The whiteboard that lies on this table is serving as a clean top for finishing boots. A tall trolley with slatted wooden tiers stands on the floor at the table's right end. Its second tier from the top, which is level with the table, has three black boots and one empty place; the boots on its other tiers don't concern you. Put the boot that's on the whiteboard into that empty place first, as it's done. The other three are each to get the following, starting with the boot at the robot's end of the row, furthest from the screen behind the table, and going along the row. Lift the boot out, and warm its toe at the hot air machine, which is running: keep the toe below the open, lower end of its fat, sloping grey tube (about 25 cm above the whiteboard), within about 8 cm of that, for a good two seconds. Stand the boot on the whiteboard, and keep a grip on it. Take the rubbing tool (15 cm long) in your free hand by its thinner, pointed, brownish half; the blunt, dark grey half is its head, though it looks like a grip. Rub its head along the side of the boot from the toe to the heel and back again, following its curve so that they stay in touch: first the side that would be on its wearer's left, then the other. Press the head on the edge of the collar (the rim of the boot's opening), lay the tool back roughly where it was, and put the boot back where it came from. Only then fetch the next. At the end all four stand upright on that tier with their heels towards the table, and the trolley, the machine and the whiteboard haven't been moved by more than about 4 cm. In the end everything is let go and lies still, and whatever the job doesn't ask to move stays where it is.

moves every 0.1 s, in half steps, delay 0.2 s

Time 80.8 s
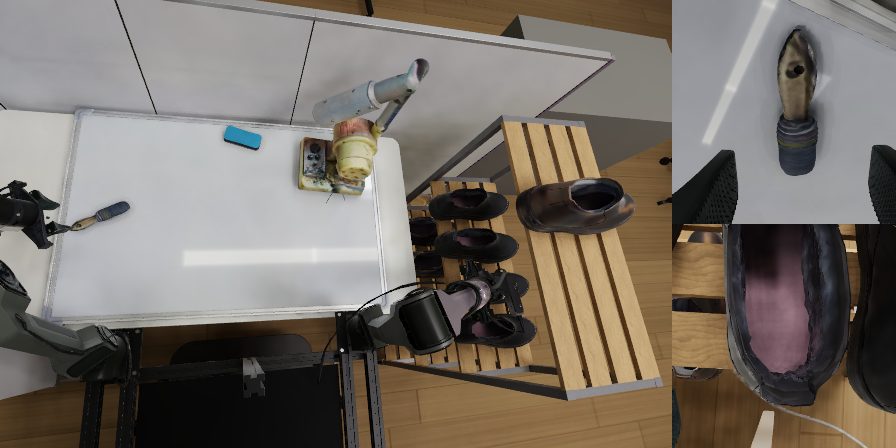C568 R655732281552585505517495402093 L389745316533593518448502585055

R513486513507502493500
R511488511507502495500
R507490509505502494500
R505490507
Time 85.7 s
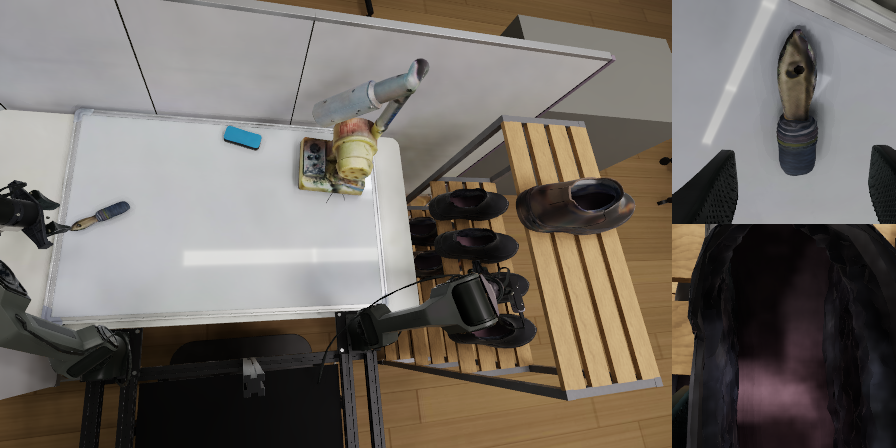C568 R672750285554584507516497401076 L389745316533593518448502585055

R500498502
hold
R500482500
R502466500
R496444500
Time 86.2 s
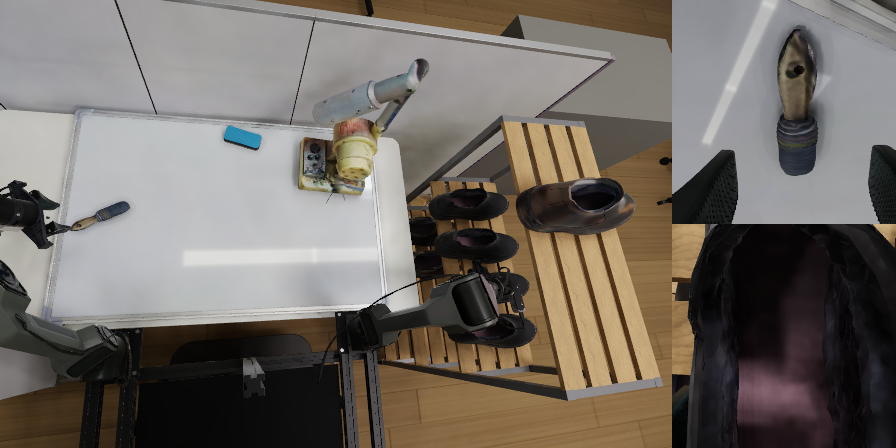C568 R672750285554584507516497401076 L389745316533593518448502585055

R492422503502500496490
R479406508505502492490
R475396516507502487490
R462398517508502483490
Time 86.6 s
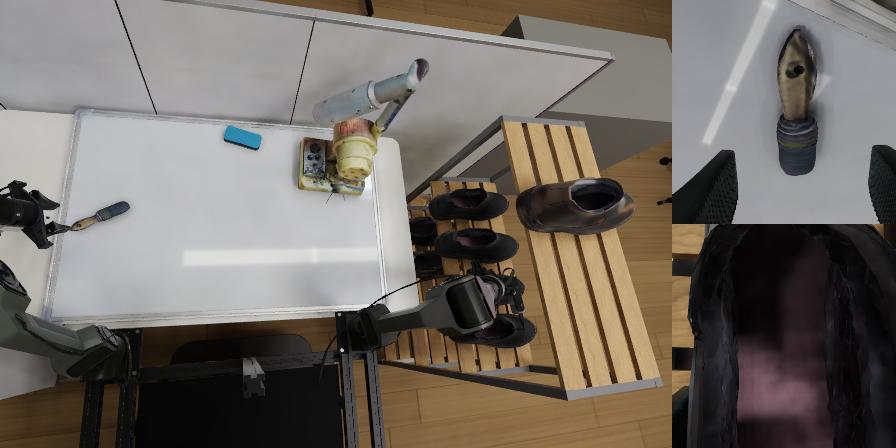C568 R667746284549587504514497401076 L389745316533593518448502585055

R451406514507502485490
R439412507507500485490
R433410504505498484490
R423400503504492480490
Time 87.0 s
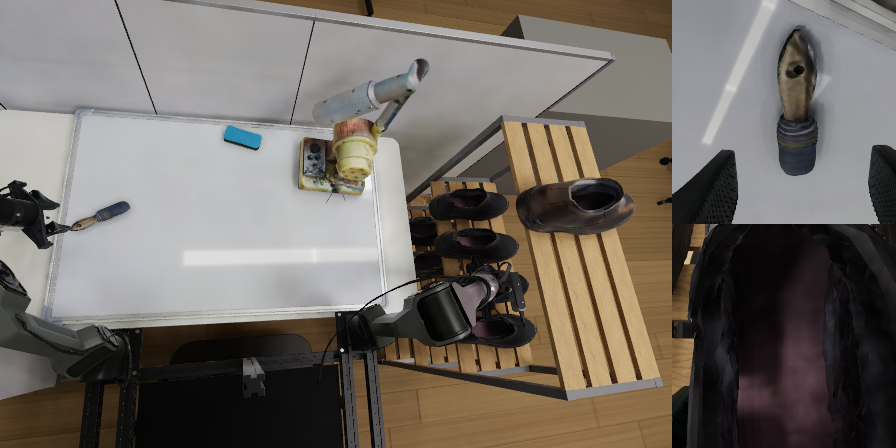C568 R658734285551586505512498401076 L389745316533593518448502585055

R417394505504488478490
R409390508504480476490
R405392510506474476490
R406400514506464478490
